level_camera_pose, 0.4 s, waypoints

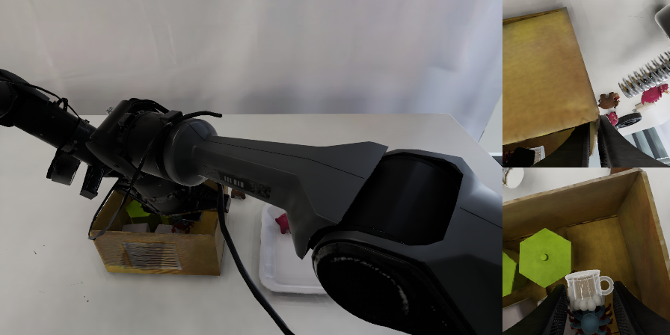R -107 370 382, 9 89 45, 97 2 -23, 35. L -199 362 467, 66 73 17, 6 -27 96, 6. Camera 457, -1 60 80, 100 1 0
R473593345509589545597502477035 L450591367566573517506473596006

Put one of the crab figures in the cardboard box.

R474598347510589544597501476031 L450591367566573517506473596001
